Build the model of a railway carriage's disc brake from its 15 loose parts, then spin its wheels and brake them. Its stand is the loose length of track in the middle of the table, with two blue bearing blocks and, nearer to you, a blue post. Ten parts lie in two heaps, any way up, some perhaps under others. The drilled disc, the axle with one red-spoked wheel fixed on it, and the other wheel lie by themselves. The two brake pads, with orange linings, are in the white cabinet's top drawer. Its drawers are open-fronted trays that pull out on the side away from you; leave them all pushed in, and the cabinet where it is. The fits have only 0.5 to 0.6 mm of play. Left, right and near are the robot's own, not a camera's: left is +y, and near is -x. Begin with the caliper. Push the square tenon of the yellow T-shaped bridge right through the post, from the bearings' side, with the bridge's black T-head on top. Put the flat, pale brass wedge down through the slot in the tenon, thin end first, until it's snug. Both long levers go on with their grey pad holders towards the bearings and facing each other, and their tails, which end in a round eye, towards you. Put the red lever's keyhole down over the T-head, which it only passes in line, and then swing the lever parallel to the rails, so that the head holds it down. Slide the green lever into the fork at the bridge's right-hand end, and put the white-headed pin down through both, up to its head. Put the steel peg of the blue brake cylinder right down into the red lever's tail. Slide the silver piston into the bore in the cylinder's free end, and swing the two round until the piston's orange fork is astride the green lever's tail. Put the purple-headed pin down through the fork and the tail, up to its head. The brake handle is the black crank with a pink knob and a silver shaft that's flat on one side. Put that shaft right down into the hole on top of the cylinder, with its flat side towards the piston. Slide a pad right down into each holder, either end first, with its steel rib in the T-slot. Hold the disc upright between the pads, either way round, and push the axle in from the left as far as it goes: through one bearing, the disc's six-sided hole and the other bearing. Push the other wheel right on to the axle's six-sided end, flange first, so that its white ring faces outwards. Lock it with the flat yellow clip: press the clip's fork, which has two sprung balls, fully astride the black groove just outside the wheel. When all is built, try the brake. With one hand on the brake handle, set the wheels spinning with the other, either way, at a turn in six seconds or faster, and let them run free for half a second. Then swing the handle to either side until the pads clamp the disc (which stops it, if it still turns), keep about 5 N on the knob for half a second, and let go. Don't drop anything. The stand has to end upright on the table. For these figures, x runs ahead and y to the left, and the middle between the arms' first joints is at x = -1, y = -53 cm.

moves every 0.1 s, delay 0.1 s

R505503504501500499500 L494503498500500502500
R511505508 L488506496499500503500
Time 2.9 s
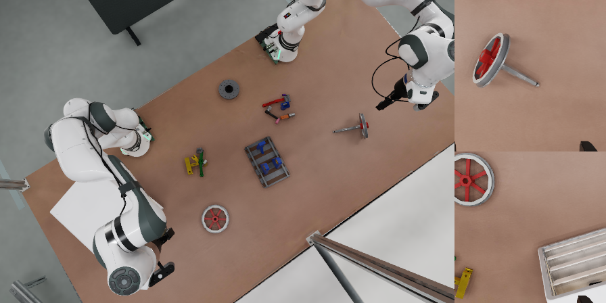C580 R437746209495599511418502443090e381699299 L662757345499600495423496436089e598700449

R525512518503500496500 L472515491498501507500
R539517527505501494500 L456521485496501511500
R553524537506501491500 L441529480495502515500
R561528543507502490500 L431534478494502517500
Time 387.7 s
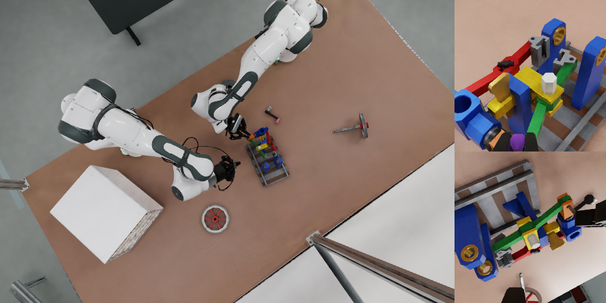C580 R512805288567562542479462590000e386698313 L525829325572563469459503409013e557727411

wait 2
L499502500
L500503500500500501490
L501505499500500503490
L502507499500500504490
L502508499500500504490
L503508499500500504490
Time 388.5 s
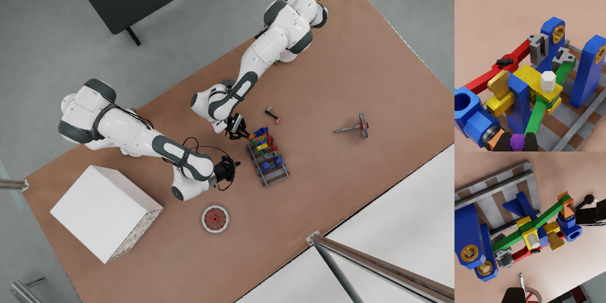C580 R512805288567562542479462590000e386698313 L525830325571564469459502409013e557727411

L503507500500500504490
L503505500501501503490
L503503501
L503502501
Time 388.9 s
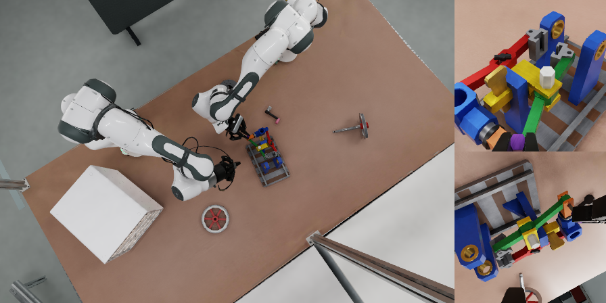C580 R512805288567562542479462590000e386698313 L525831325570565469458501409013e558727411

L502501501
L502501501
L502501501
L502501501
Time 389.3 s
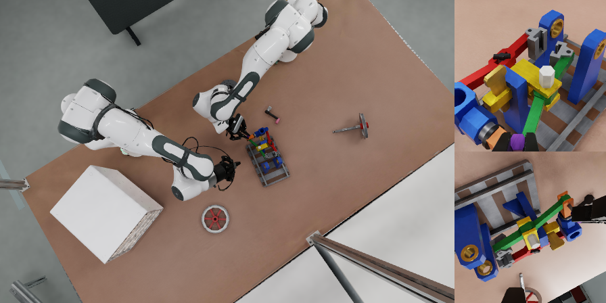C580 R512805288567562542479462590000e386698313 L525831325569565468458500409013e559726411

L502501501
L502500501
hold
hold
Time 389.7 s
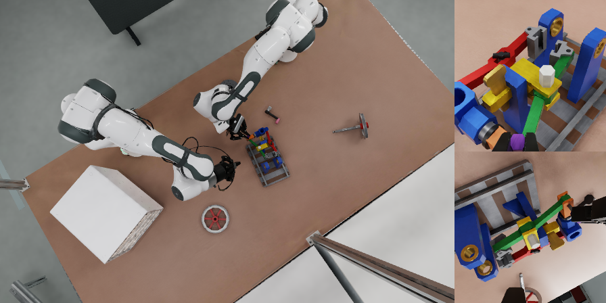C580 R512805288567562542479462590000e386698313 L526832325568566468458500409013e559726411

hold
L501501501500499501490
L501501500500499502490
hold
L500500499499499503490
L500501500
hold
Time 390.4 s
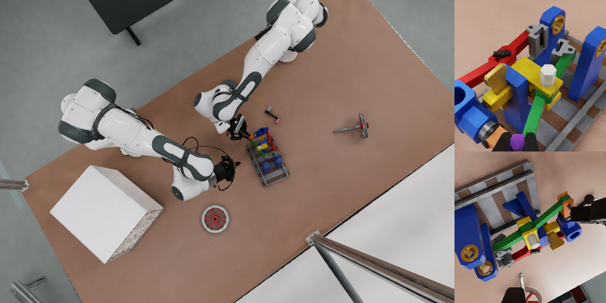C580 R512805288567562542479462590000e386698313 L526832325567567469458500409013e560725411

L500504500
L500508499
L499511499
L499514499
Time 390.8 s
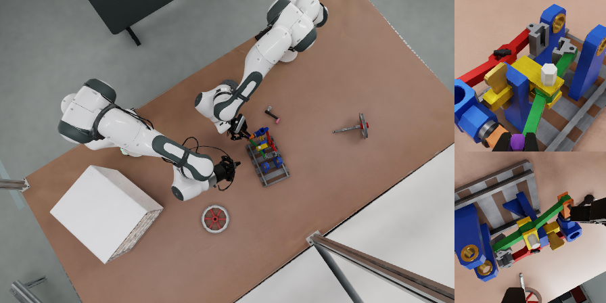C580 R512805288567562542479462590000e386698313 L526833325567568469458500409013e560725411

L498512498
L497513497
L496514496
L496513496
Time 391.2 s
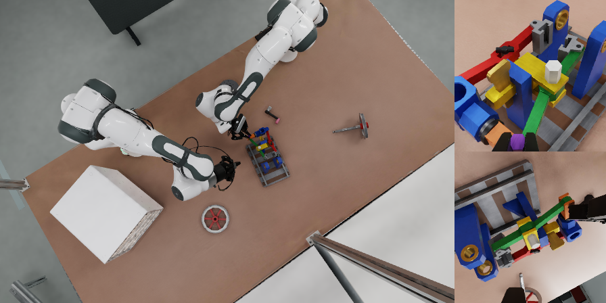C580 R512805288567562542479462590000e386698313 L527834326567568469458500409013e560725411

L495512495
L495509495
L495506495
L495504495
L495502495
L495502496
L495502495
L495502496
L495502495
L495502496
L495502496
L495502495
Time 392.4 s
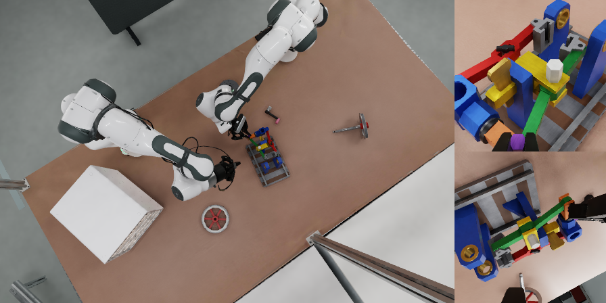C580 R512805288567562542479462590000e386698313 L527834326567568469458500409013e560725411

L495502495
L495502495
L495502496
L496503496
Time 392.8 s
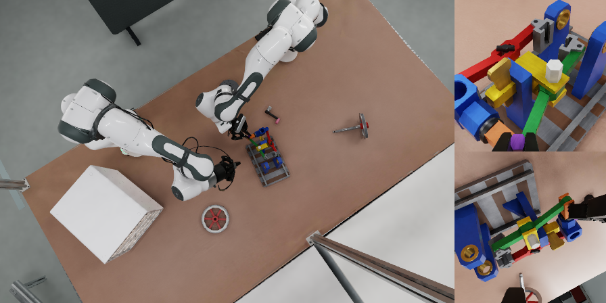C580 R512805288567562542479462590000e386698313 L526834326566568469459498409013e560725411

L497503497
L498502498
hold
hold
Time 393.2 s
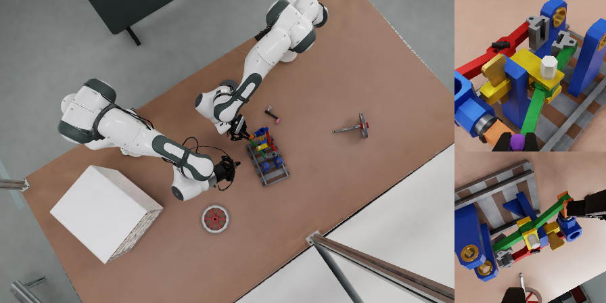C580 R512805288567562542479462590000e386698313 L525835325566568468459498409013e560726411

hold
hold
L501498501
L501498501
L501499501
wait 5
L502499501
L503499502
L505499504
L507499506
L508499507
L509499508
L509499507
L509499507
L508499507
L508499507
L508498507
L508498507
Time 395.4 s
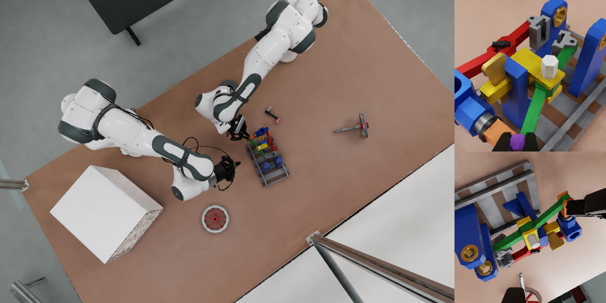C580 R512805288567562542479462590000e386698313 L526835325567567468459498409013e560726411

L508498506
L506498504
L502499502
hold
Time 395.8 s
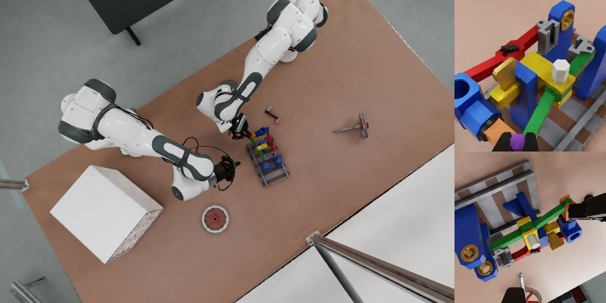C580 R512805288567562542479462590000e386698313 L528835327567567469459499409013e560725411

L498499499
L497499499
L498499499
L498500499
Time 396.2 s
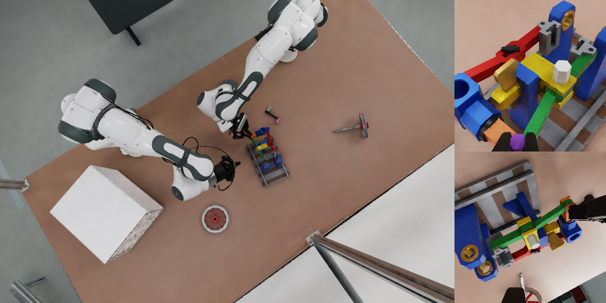C580 R512805288567562542479462590000e386698313 L528835327567567468458498409013e561724412

L498500499
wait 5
L499500499500500501528
L499500500500500500528
L500500500500500500528
L501500500500500500517
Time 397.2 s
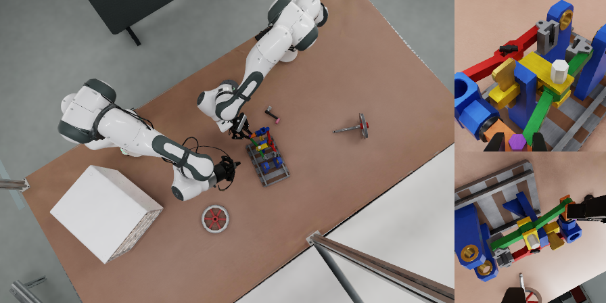C580 R512805288567562542479462590000e386698313 L528834327566568468458498409036e561724412

L500500501
L499499502
L495495504
L491491506
L488485510501500501500
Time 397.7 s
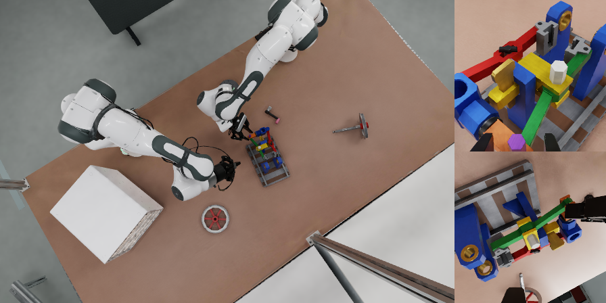C580 R512805288567562542479462590000e386698313 L527834327566568467458497409041e561723413

L488479514502500502500
L501475520506501508500
L515473524509502513500
L541476529513504522500
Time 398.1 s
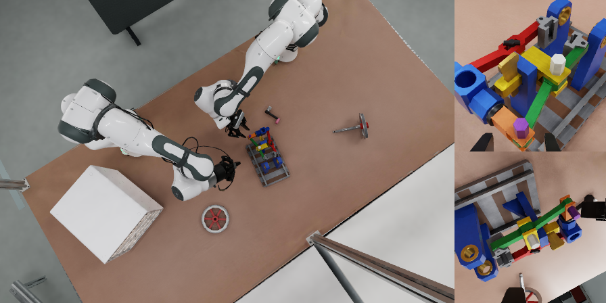C580 R512805288567562542479462590000e386698313 L523828331558577472458498409041e567716420

L565478532515505528500
L582486536516505532500
L590492539515506532500
L587508541513506531517
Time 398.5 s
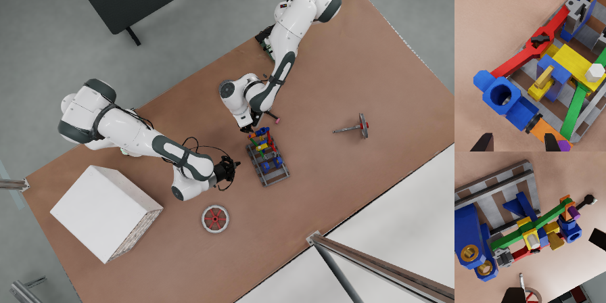C580 R512805288567562542479462590000e386698313 L543824339524596487455499411041e578704435

L577519540511506529517
L553519530506504520515
L548528527506504520500
L545535526508504523500
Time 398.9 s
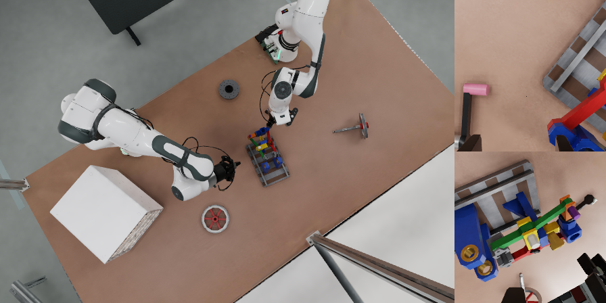C580 R512805288567562542479462590000e386698313 L561831348497600496453495412057e583699447

L547538525509505525500
L551539522509505525500
L538534515508504520500
L523528510507504516500
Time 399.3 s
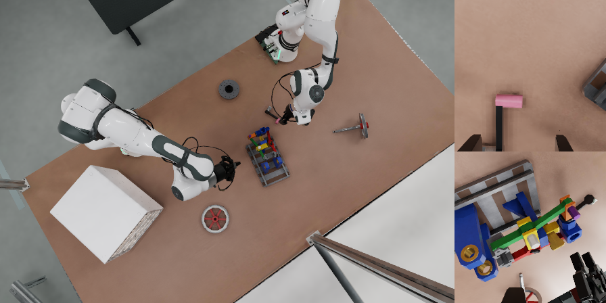C580 R512805288567562542479462590000e386698313 L578840356475597504452491413057e587700445

L506519504505503511500
L495510498503503507500
L492504496502502505500
L492501496501502504500
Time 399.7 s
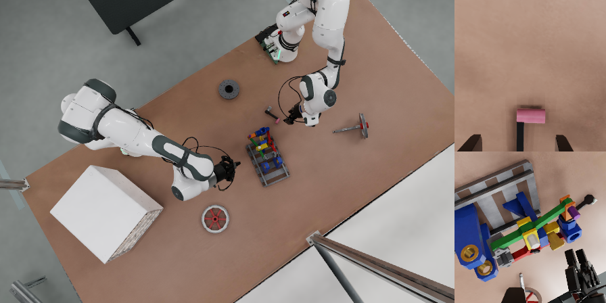C580 R512805288567562542479462590000e386698313 L580843357470595506452490413057e591701441

L493501497501502503500
L493501498501502503500
L494502498501502502500
L496502498
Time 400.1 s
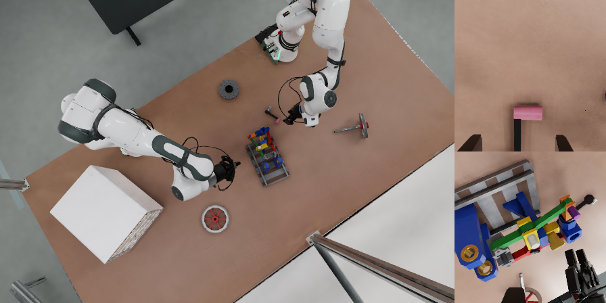C580 R512805288567562542479462590000e386698313 L578843357468595507451490414057e591701440

L497503499
L499502499
hold
hold
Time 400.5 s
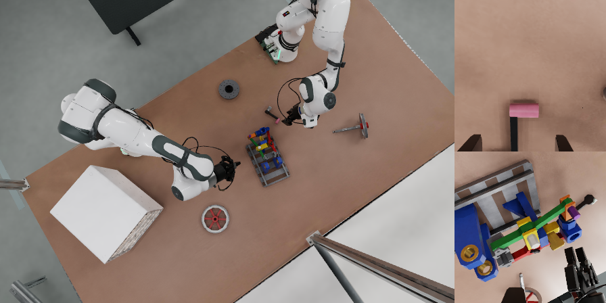C580 R512805288567562542479462590000e386698313 L577844356467594508450490414057e592702439

L502499501
L502499501
L502499501
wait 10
L499503501
L497508502
L493519502
L490531503500500500500
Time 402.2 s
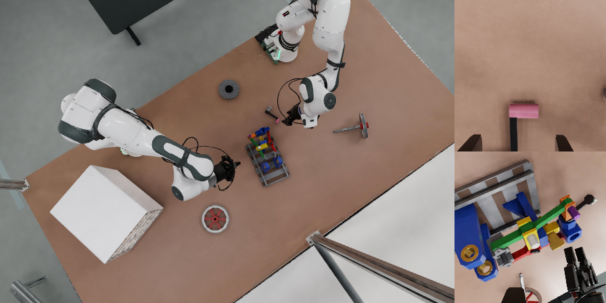C580 R512805288567562542479462590000e386698313 L577844356468594508450490414057e592702438

L486542503
L484550503501500501500
L484548501
L486543500
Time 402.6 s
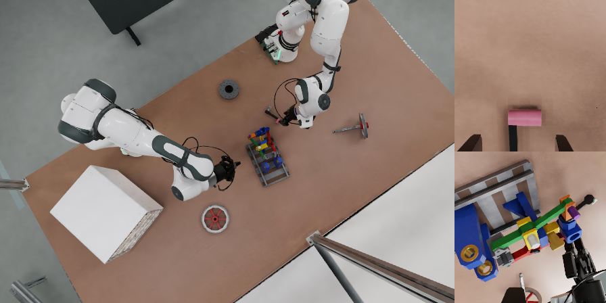C580 R512805288567562542479462590000e386698313 L573854358468594508449490415057e594705433

L490534499
L493526498
L495519496
L496515495
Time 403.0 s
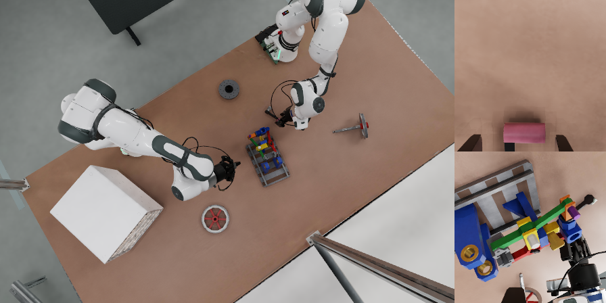C580 R512805288567562542479462590000e386698313 L571862359467594509449490414057e596708427

L497512495
L498511495
L498510495
L498510495
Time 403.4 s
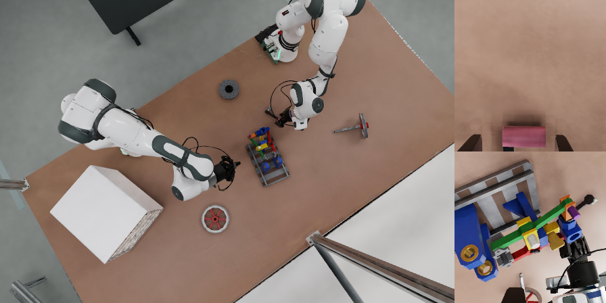C580 R512805288567562542479462590000e386698313 L571862359467594509449490414057e596709426

L498509495
L498509495
L498508496
L499507497
L499504498
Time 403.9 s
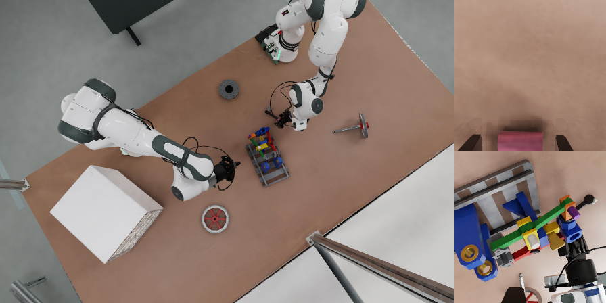C580 R512805288567562542479462590000e386698313 L570864358467594508450490414057e597710424

hold
hold
L501497501
L501497501
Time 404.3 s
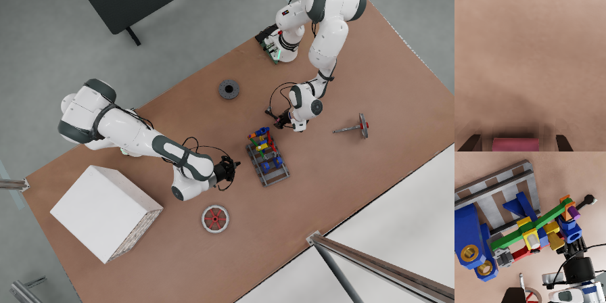C580 R512805288567562542479462590000e386698313 L570865357467594509449490415057e597711423

L501498501
L501498501
L501498501
L501498501
L501497501
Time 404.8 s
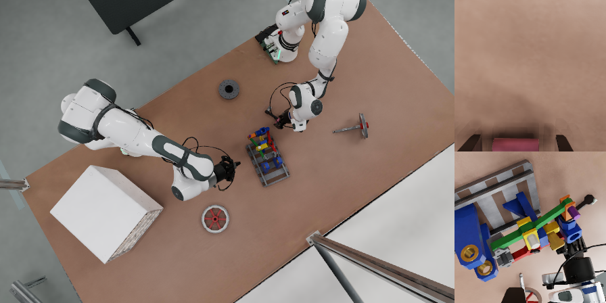C580 R512805288567562542479462590000e386698313 L570865357467594509449490414057e597711423

L501498501
L501498501
L501497501
L501498501
L501498501
L501498502
L500498502
L500499503
L500499503
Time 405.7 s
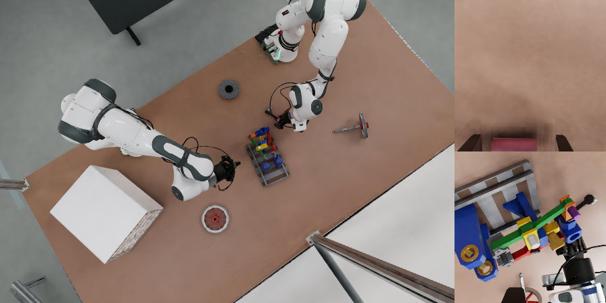C580 R512805288567562542479462590000e386698313 L570865357467594508450490414057e597710424

L500500503
L500500503
L500500503
L500500502501500500460
L500499501500500500460
L500499500500500500460
